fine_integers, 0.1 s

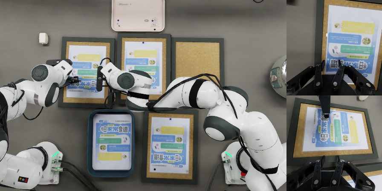R 415 179 32, 18 33 -93, 98 -6 16, 51. L 402 399 22, 6 -4 -100, 6 -100 4, 55. Camera 209 -1 1267, 9 0 -100, 0 -100 0
41491,17919,3157,-21426,-20673,-5441,5051,40246,39881,2239,30988,947,950,5496

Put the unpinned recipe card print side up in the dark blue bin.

41429,17768,2250,-21429,-20754,-5367,4984,40165,39482,2159,30998,959,909,5496
